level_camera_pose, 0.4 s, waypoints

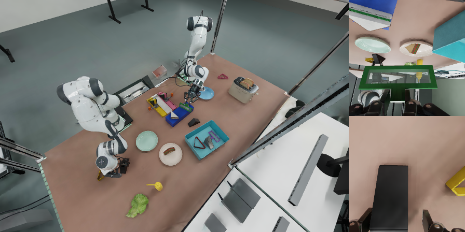R -424 1162 291, -1 98 22, -100 -2 7, 69. L 116 938 751, -48 40 -78, 87 11 -48, 22. Camera 1204, 0 83 55, 100 0 0
R394790323499598522400498507069 L529734438452540422587511452022

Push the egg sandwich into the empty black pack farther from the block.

R396791321502597523400500507066 L529734438452540422587511452000
